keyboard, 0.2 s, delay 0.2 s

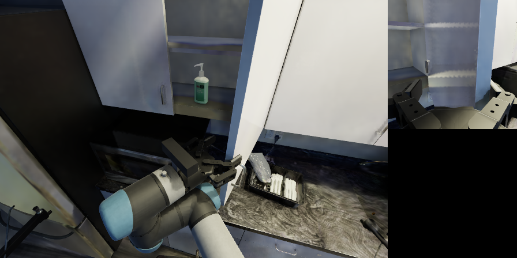R 82 320 323, 79 0 62, 62 0 -79, 85. Camera 992, 0 62 79, 100 0 0

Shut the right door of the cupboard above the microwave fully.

> a10 w6 q1
